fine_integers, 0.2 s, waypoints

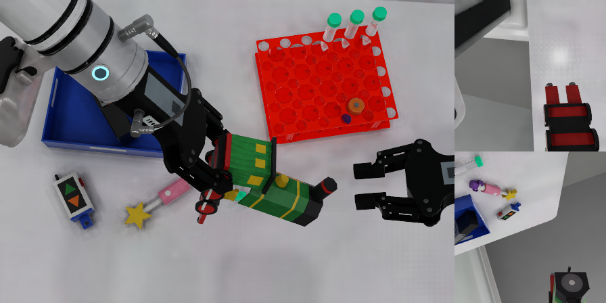R 297 -113 351, -2 96 -28, -93 9 35, 30. L 319 38 374, -32 -58 -75, 93 -6 -35, 48. Camera 172 31 932, 27 0 -96, 0 -100 0
29696,-11256,35057,-11925,17167,13028,3024,31887,3760,37392,19134,20203,-10244,4786

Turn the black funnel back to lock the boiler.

29738,-10096,34639,-11956,17108,13038,3004,31858,3817,37349,19137,20251,-10245,394
